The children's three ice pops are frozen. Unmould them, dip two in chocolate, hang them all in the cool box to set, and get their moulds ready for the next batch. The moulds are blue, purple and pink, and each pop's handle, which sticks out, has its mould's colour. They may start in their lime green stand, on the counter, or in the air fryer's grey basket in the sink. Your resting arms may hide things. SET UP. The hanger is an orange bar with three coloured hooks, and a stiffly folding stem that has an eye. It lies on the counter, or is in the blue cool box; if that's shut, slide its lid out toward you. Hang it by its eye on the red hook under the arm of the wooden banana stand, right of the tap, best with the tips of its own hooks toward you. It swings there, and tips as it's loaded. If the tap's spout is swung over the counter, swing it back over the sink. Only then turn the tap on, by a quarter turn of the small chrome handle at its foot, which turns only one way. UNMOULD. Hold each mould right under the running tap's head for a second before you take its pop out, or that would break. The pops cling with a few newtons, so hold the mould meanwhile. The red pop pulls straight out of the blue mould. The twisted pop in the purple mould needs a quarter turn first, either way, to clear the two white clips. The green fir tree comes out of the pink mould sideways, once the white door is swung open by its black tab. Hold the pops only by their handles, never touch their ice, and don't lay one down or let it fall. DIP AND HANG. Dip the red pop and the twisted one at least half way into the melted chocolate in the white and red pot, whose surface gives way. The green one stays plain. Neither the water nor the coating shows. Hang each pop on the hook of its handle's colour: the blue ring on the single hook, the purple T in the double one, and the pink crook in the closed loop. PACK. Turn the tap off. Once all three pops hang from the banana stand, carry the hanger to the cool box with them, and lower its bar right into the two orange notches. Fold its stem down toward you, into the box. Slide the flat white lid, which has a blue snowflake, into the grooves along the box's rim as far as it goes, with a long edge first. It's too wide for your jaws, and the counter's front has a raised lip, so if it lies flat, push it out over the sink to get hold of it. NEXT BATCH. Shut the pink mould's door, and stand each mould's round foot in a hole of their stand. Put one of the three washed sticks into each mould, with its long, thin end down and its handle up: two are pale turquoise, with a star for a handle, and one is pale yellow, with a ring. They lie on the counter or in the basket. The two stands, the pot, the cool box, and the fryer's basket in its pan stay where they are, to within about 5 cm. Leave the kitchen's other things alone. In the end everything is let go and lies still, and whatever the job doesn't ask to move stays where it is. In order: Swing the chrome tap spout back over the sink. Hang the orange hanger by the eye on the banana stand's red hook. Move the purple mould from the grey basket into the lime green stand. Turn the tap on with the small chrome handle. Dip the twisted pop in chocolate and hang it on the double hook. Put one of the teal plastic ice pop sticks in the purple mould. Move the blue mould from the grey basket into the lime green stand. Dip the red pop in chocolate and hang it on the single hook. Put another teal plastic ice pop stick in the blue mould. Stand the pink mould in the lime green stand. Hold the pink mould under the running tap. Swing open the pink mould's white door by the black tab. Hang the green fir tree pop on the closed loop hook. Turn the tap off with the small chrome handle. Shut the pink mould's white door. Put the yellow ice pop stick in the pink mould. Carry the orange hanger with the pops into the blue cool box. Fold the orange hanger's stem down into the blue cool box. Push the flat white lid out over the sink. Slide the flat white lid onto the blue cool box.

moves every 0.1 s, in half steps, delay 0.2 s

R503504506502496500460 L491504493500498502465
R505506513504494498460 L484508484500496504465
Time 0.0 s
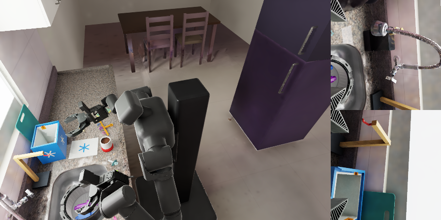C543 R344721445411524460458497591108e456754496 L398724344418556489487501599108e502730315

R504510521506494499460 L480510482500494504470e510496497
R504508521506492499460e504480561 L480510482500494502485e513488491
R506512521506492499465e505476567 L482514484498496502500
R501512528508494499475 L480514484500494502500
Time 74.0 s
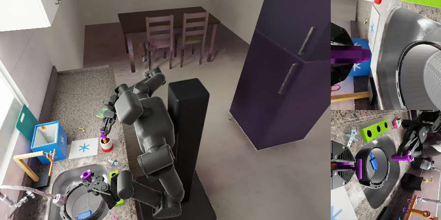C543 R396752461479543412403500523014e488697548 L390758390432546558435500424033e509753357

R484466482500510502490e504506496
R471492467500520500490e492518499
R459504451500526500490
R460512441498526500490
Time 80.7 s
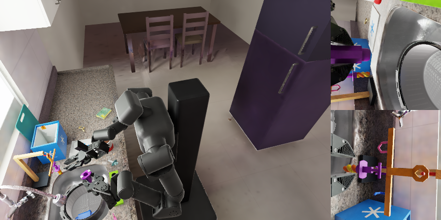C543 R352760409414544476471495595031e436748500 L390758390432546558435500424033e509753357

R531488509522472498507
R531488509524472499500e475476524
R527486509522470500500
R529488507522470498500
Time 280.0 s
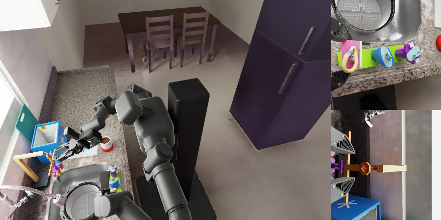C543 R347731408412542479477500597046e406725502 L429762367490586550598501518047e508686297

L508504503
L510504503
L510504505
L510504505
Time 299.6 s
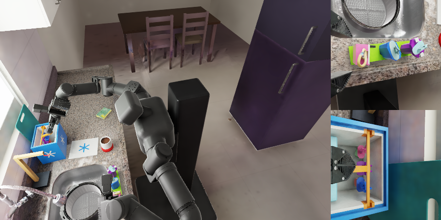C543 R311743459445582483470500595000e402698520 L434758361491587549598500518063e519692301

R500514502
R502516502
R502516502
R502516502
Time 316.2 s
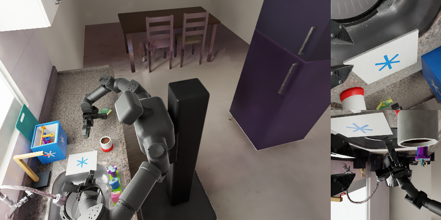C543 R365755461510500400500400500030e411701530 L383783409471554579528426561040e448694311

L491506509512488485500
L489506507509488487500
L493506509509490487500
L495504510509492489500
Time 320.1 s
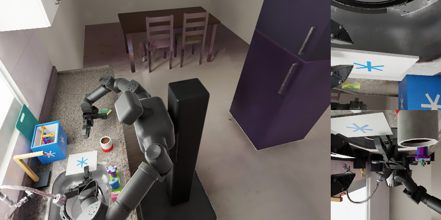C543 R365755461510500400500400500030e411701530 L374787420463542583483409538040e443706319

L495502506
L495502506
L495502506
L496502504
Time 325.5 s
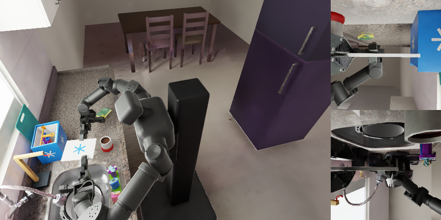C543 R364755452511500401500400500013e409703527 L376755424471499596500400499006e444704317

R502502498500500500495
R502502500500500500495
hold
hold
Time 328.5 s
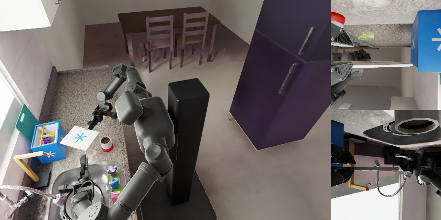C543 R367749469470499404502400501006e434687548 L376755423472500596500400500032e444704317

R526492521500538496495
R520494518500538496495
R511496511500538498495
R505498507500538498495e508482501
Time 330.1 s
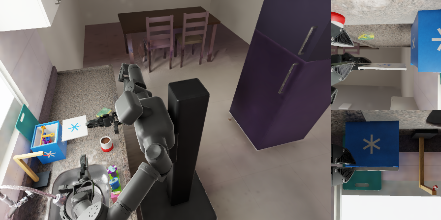C543 R364745477405500468500400500006e441685551 L376755423472500596500400500032e444704317

R498496498
hold
hold
R494498497
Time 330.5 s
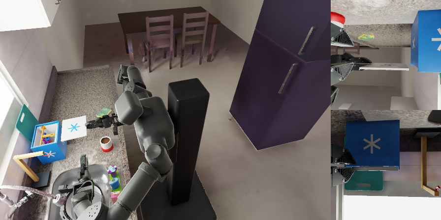C543 R364744476405500470500400500006e438687550 L376755423472500596500400500032e444704317

R488498495
R485498494
R485498494
R487498495
R492500497
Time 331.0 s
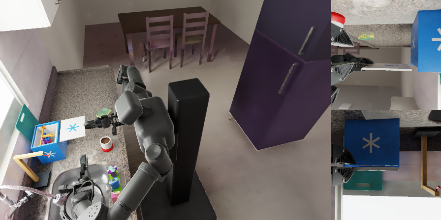C543 R362744475405500470500400500006e438688550 L376755423472500596500400500032e444704317

R490500497
R486502497
R485500494
R487500495
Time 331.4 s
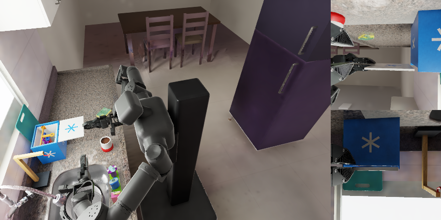C543 R360744474405500470500400500006e437688550 L376755423472500596500400500032e444704317

R487500495
R488502497
R490506497
R488504495
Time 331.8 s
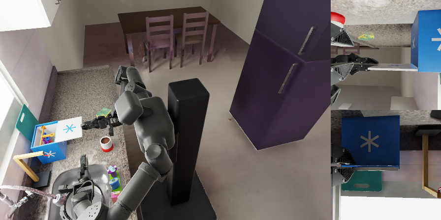C543 R357744474405500470500400500006e436689549 L376755423472500596500400500032e444704317

R487502495
R485500494
R485500494
R487498495
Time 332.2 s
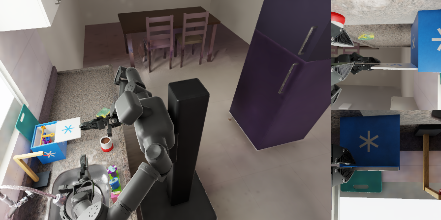C543 R355745473405500470500400500006e435690549 L376755423472500596500400500032e444704317

R487498495
R488500497
R488498497
R487498495
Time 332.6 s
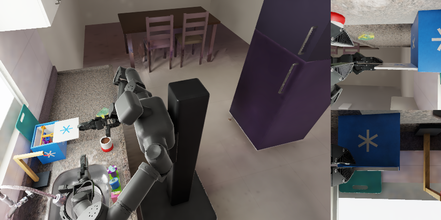C543 R352745472405500470500400500006e434691548 L376755423472500596500400500032e444704317

R485498494
R485498494
R485498494
R485498494
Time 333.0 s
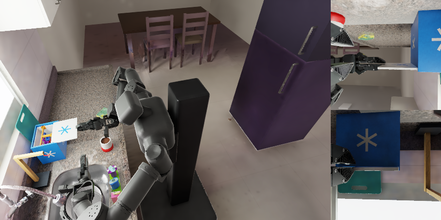C543 R350745471405500470500400500006e433691547 L376755423472500596500400500032e444704317

R488498497
R488498497
R487498495
R485498494
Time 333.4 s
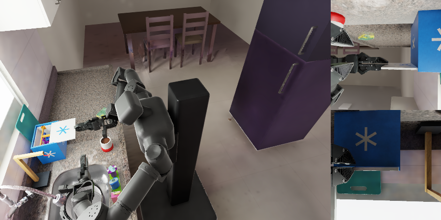C543 R347745470405500470500400500006e432692547 L376755423472500596500400500032e444704317

R485498494
R485498494
R485498494
R485498494
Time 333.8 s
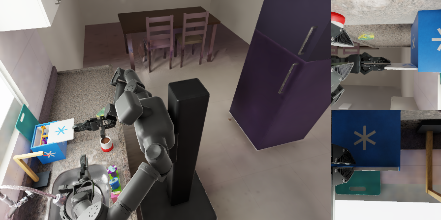C543 R344745470405500470500400500006e430693546 L376755423472500596500400500032e444704317

R485498494
R488498495
R488498495
R487498495
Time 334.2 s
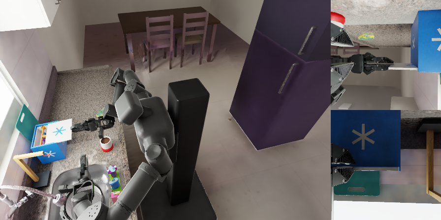C543 R342745469405500470500400500006e429694545 L376755423472500596500400500032e444704317

R485498494
R485498494
R485498494
R485498494
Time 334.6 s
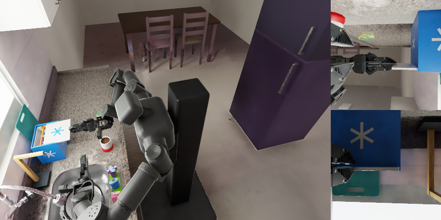C543 R339745468405500470500400500006e428694545 L376755423472500596500400500032e444704317

R485496494
R485496494
R488498497
R488498497
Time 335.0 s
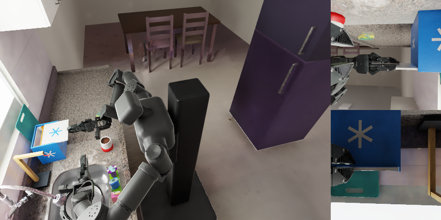C543 R336745467405501470500400500006e427695544 L376755423472500596500400500032e444704317

R485498494
R485496494
R485496494
R485498494
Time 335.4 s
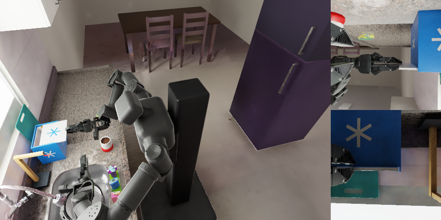C543 R334745466405500470500400500006e426696543 L376755423472500596500400500032e444704317

R485498494
R485496494
R485496494
R487496495
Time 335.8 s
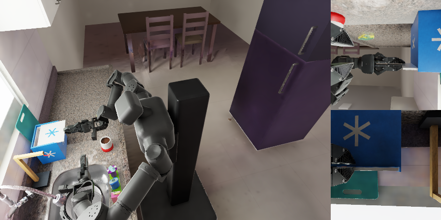C543 R331745465405500470500400500006e425696542 L376755423472500596500400500032e444704317

R486496497
R486498497
R485498494
R485496494
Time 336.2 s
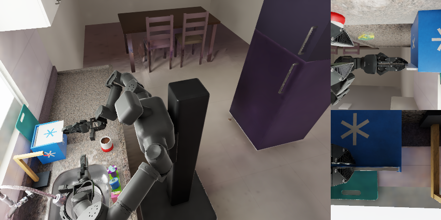C543 R329745465405501470500400500006e423697541 L376755423472500596500400500032e444704317

R485496494
R485496494
R485496494
R490496497
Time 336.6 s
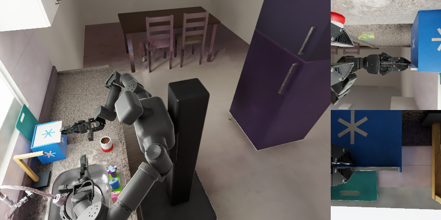C543 R326745464405501470499400500006e422698540 L376755423472500596500400500032e444704317

R494496497
R500500500
hold
hold
hold
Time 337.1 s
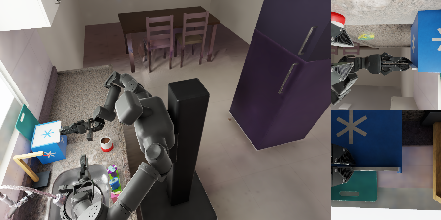C543 R325745463405500470500400500006e422698540 L376755423472500596500400500032e444704317

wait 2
R498500500500500500530
R498500500500500500530
R498500500500500500524
R502504498500500498509
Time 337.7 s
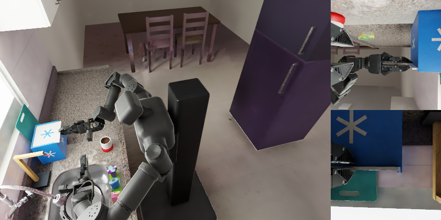C543 R325745463405500470500400500010e422698540 L376755423472500596500400500032e444704317

R502502500
hold
hold
hold
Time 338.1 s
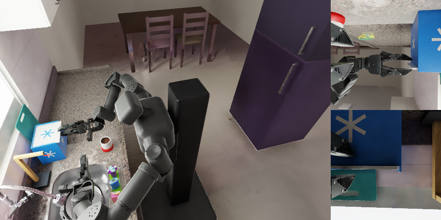C543 R325745463405500469500400500034e422698540 L376755423472500596500400500032e444704317

R529502509
R554500518
R543506515
R531494511
R533480510
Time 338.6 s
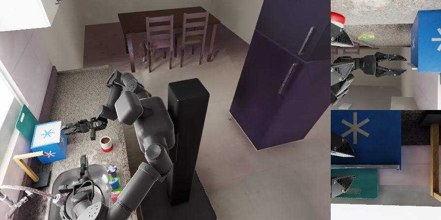C543 R331744465405500470500400500035e425696542 L376755423472500596500400500032e444704317

R547462515
R556448518
R535466512
R512492503
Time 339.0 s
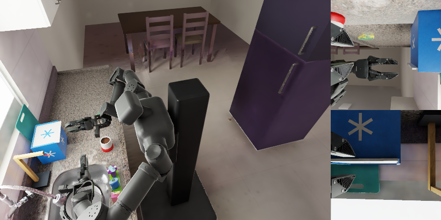C543 R338739468405500470500400500035e429692545 L376755423472500596500400500032e444704317

hold
hold
hold
hold
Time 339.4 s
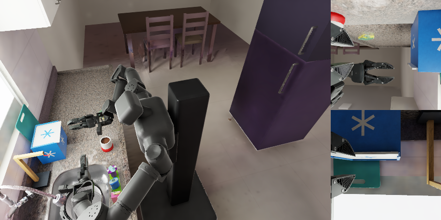C543 R341736469405500470500400500035e432689547 L376755423472500596500400500032e444704317

hold
hold
hold
hold
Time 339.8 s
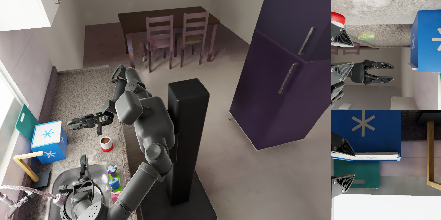C543 R341736469405501470499400500035e432689547 L376755423472500596500400500032e444704317

hold
hold
hold
hold
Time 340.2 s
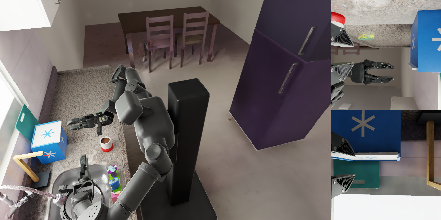C543 R341736469405501470499400500035e432689547 L376755423472500596500400500032e444704317

done
